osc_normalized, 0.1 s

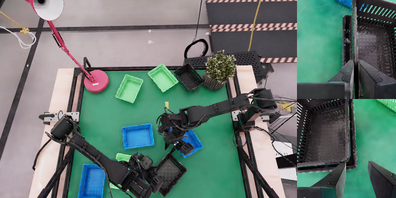R -135 -66 93, -60 36 -71, 69 68 -24, 26. L -220 5 101, 24 -59 -77, -66 -68 32, 5. Camera -265 2 1005, 40 3 -92, 0 -100 -3

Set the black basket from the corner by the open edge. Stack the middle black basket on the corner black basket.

[0.026, -0.012, 0.033, 0.000, 0.000, 0.000, 0.30, -0.002, -0.002, -0.027, 0.000, 0.000, 0.000, 1.00]
